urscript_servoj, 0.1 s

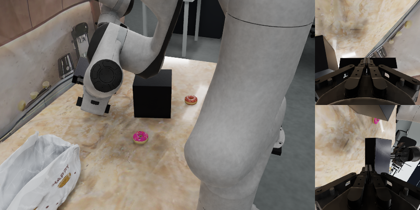R joints 0 32 -21 -99 54 84 56, 564 -203 197, -21 82 -53, -53 36 77, 1. L joints -16 -2 -9 -147 -134 151 -49, 475 -31 191, 56 -64 -53, 83 42 37, 1. Camera -3 623 631, 31 -78 -55, -93 -37 0
servoj([0.0084, 0.5623, -0.3721, -1.7293, 0.9501, 1.4690, 0.9811]) # right
rq_move(251) # right
servoj([-0.2860, -0.0334, -0.1488, -2.5629, -2.3398, 2.6401, -0.8488]) # left
rq_move(251) # left

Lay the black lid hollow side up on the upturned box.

servoj([-0.0403, 0.5534, -0.3354, -1.7692, 1.0171, 1.3954, 0.8617]) # right
rq_move(254) # right
servoj([-0.2637, -0.0809, -0.1294, -2.6359, -2.3998, 2.4811, -0.6621]) # left
rq_move(254) # left
